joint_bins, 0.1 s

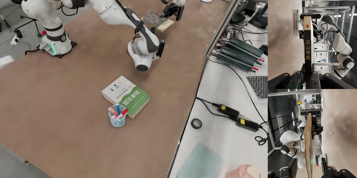R joints -6 47 11 -95 77 89 -50, 577 -214 177, -21 98 0, -1 0 -100, 55. L joints -14 53 -16 -88 -93 109 51, 562 -16 180, -17 -99 1, 1 0 100, 13. Camera 858 -1155 848, -21 54 -81, 89 45 7

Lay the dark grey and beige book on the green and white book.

130 128 130 128 129 131 130 158 128 128 128 128 128 128 128 1
